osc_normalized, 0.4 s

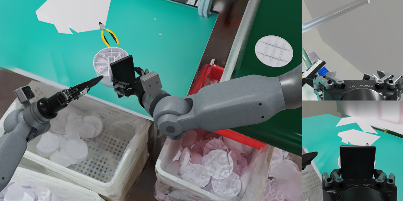R 607 2 131, 83 29 -47, 31 -95 -4, 76. L 536 82 233, 7 -89 45, -60 32 73, 100. Camera 109 27 865, 46 -11 -88, -23 -97 0

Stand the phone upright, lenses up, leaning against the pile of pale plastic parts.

[0.010, 0.023, -0.028, -0.049, -0.008, -0.024, -0.08, 0.002, 0.001, -0.006, -0.001, 0.004, 0.000, -0.99]
